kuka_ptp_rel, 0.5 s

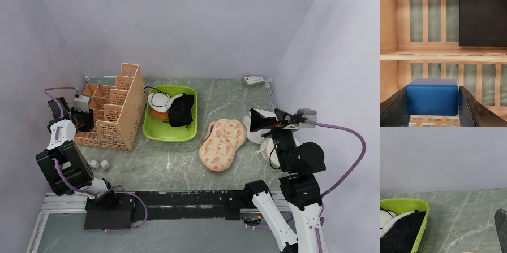R joints 14 23 55 -21 6 10, 191 -270 430, 97 13 20, 18 -96 -20, 90. L joints 29 83 54 -23 21 31, 333 438 119, 68 -4 -73, -14 -99 -8, 36. Camera -188 1 957, 52 -4 -85, -2 -100 4

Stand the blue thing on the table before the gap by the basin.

R: GRIP(90.0)
L: PTP_REL {A1 4.34, A2 -24.11, A3 -5.12, A4 -14.92, A5 0.90, A6 -0.89}
L: GRIP(0.0)
